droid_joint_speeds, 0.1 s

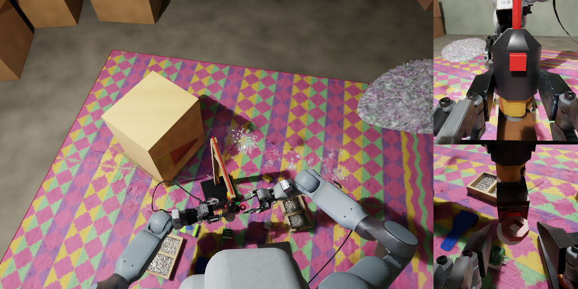R joints -19 40 -41 82 34 11 -62, 380 -55 281, -17 85 -50, 98 21 2, 48. L joints 60 -49 4 -89 -37 -21 51, 367 -2 339, 20 -98 0, -98 -20 0, 38. Camera 42 43 1476, 48 0 -88, -3 -100 -2

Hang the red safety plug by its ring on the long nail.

[0.03, 0.01, 0.01, -0.02, 0.00, -0.02, -0.01, 0.93, 0.00, 0.00, 0.00, 0.00, 0.00, 0.00, 0.00, 1.00]
